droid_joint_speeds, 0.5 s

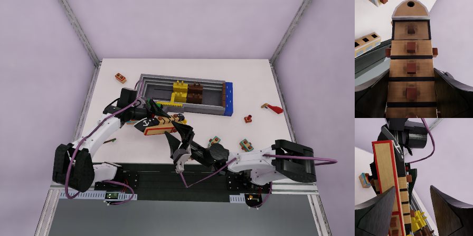R joints 78 76 25 68 16 -56, 150 52 262, 45 85 28, 44 -48 76, 54. L joints -17 72 48 -27 48 -70, 226 83 179, 19 -82 -54, 49 -40 78, 63. Camera -168 6 935, 48 2 -88, 2 -100 -2

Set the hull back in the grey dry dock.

[0.02, -0.10, -0.03, 0.03, 0.02, 0.00, 0.39, 0.00, -0.01, -0.01, 0.02, 0.00, -0.01, 0.75]
